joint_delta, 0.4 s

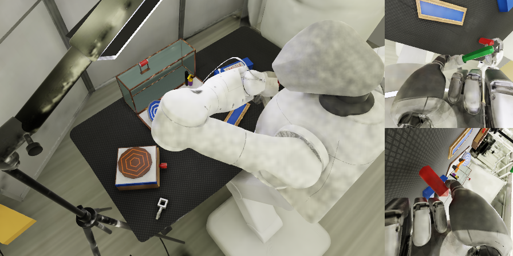R joints 98 -97 -50 110 -52 -23 12, 347 -324 88, 35 76 -55, -82 53 21, 33, tips -41 -77 199, -39 -117 199, -18 -77 99, 1 -78 93, 19 -85 82. L joints 121 -36 -30 127 -133 -9 15, 249 -59 234, 27 -30 -92, -29 -93 22, 31, tips -47 78 197, -47 119 198, -21 74 101, -1 77 95, 18 83 84. Camera -48 557 1043, 40 -33 -86, -64 -76 0

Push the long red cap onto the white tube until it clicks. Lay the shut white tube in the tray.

R486615613452664715439467 L500500500500500500500469i500500500
